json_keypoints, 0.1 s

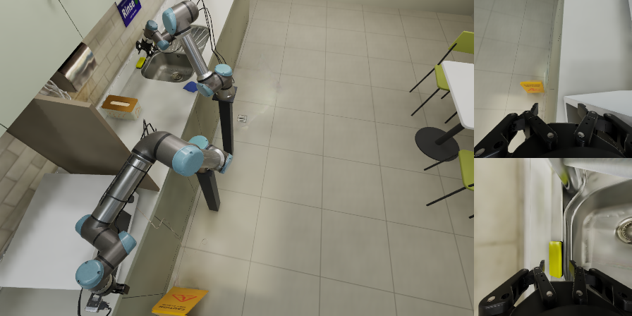R 714 -497 82, 53 1 -85, -85 -1 -53, 58. L 149 1051 194, 15 20 -97, 98 8 17, 88. Camera -353 928 1293, 10 -47 -87, -98 -21 0
{"right": {"points": [650.8, -498.3, 183.7, 747.6, -496.8, 102.7, 681.1, -497.7, 61.2]}, "left": {"points": [131.1, 1027.0, 310.2, 201.6, 1055.1, 202.8, 96.0, 1046.0, 184.9]}}

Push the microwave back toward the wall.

{"right": {"points": [650.8, -498.2, 183.6, 747.5, -496.9, 102.5, 681.2, -497.7, 61.1]}, "left": {"points": [129.0, 1025.9, 289.4, 199.7, 1053.8, 182.1, 94.1, 1044.8, 164.0]}}
